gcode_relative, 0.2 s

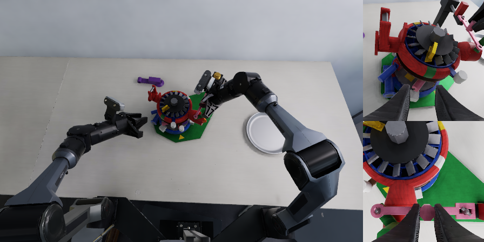R 379 -37 187, 18 46 -87, 91 -40 -2, 15. L 299 183 196, 57 -62 -54, -55 -78 30, 26. Camera -17 24 871, 42 2 -91, 5 -100 0

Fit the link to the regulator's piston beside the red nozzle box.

T1 G91 G1 X-7.6 Y0.3 Z-1.0 A0.2 B2.1 C0.4 S0.0
T2 G91 G1 X0.0 Y0.0 Z0.0 A0.0 B0.0 C0.0 S25.8
